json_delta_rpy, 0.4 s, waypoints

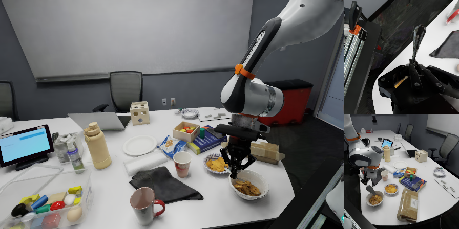R 291 174 159, -20 41 -89, 96 26 -9, 7. Camera 18 590 630, 77 -48 -42, -56 -83 -7

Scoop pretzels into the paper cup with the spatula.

{"arm": {"position": {"x": 2.9, "y": 2.9, "z": -11.0}, "rotation": {"roll": 3.5, "pitch": 1.0, "yaw": 0.3}, "grip": 0.00}}
